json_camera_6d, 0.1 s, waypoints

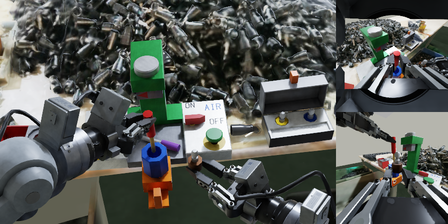R 50 99 888, -77 -43 47, 63 -57 53, 26. L -35 12 874, 57 -24 79, 80 41 -44, 17. Camera 850, -7 -68 -73
{"right": {"position": [0.050, 0.099, 0.888], "rotation": [-0.043, -0.705, -0.708, 0.632, -0.568, 0.527], "gripper": 0.026}, "left": {"position": [-0.035, 0.012, 0.874], "rotation": [0.216, -0.878, -0.427, 0.796, 0.411, -0.444], "gripper": 0.017}}

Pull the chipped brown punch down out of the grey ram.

{"right": {"position": [0.050, 0.099, 0.888], "rotation": [-0.043, -0.704, -0.709, 0.632, -0.569, 0.526], "gripper": 0.000}, "left": {"position": [-0.032, 0.031, 0.895], "rotation": [0.207, -0.867, -0.453, 0.789, 0.422, -0.447], "gripper": 0.000}}
